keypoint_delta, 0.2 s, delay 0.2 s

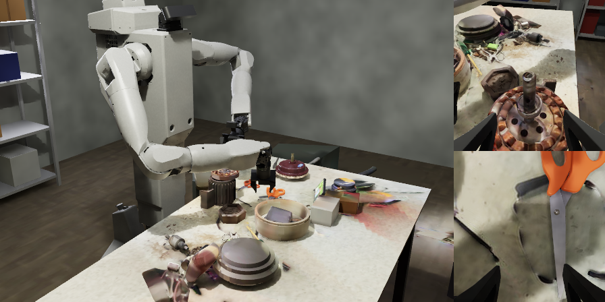R 154 832 1794, 4 94 34, 99 0 -10, 56. L 5 705 1912, -31 35 -88, -94 0 33, 60. Camera 908, 0 34 94, 100 0 0

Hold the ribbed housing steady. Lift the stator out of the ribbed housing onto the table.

R425508437507478549516480535 L499501501504500500496501503
